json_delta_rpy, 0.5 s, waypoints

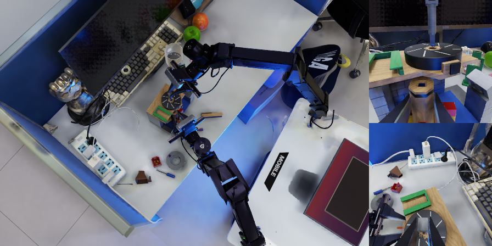R 526 -9 219, 35 79 -51, 91 -41 -1, 12. L 493 28 103, 91 -40 3, -40 -91 -3, 26. Camera 269 337 1332, 14 -23 -96, -86 -50 0

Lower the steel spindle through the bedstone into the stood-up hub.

{"right": {"position": {"x": -0.8, "y": -2.1, "z": 3.1}, "rotation": {"roll": -0.1, "pitch": -0.9, "yaw": 0.2}, "grip": 0.00}, "left": {"position": {"x": 11.7, "y": -9.5, "z": 4.2}, "rotation": {"roll": -0.5, "pitch": 0.1, "yaw": -0.5}, "grip": 0.14}}
